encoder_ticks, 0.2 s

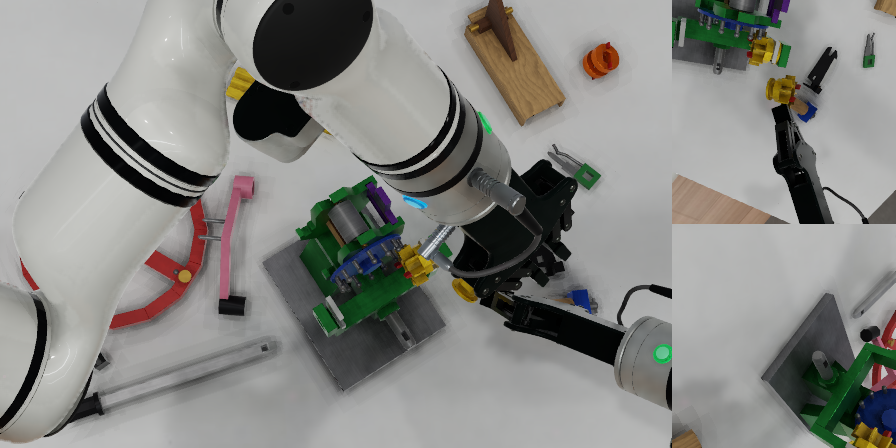R joints 25 73 -162 -108 -29 19 -31, 315 -83 120, 49 60 -63, 4 71 70, 1. L joints -82 -102 95 63 -80 -99 -98, 305 -85 298, -18 -47 -87, 66 -71 25, 14. Camera 165 64 935, 27 -3 -96, -11 -99 0
2336,2876,210,815,1715,2259,1697,1,1112,885,3127,2761,1138,923,933,14

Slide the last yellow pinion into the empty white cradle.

2375,2897,199,750,1838,2303,1759,0,1112,885,3127,2761,1138,923,933,13
